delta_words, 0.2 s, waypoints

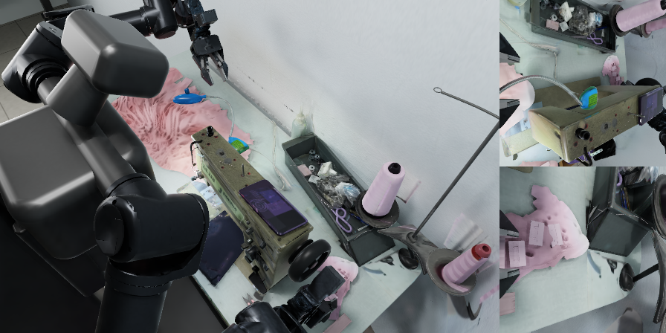R 198 952 306, 56 71 44, 61 1 -79, 32. L -97 697 870, 35 67 -66, -88 0 -47, 37. Camera 1012, 0 79 61, 100 0 0

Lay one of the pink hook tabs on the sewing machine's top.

R right 7 up 45 near 10 ccw 6 close 32 L right 0 open 1
